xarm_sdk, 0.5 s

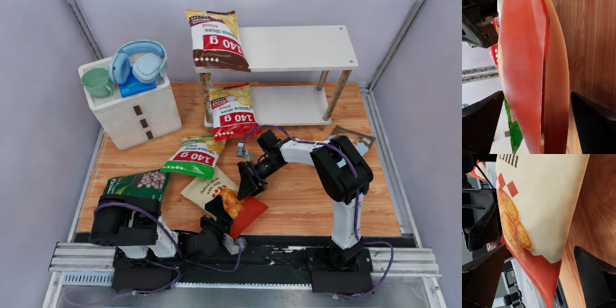R 190 -6 67, -41 80 -44, 36 -30 -88, 83. L 153 73 61, 79 -53 -32, -31 10 -94, 83. Camera -166 13 953, 51 2 -86, 2 -100 -2
right.set_servo_cartesian([190.3, -5.5, 67.4, -116.5, -9.4, 32.1])
right.set_gripper_position(850)
left.set_servo_cartesian([153.3, 73.3, 60.5, -108.5, -4.7, -122.2])
left.set_gripper_position(850)

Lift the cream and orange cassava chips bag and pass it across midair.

right.set_servo_cartesian([169.0, -0.1, 85.2, -112.6, -5.9, 32.8])
left.set_servo_cartesian([158.8, 64.5, 76.8, -105.1, -8.9, -121.1])
left.set_gripper_position(849)
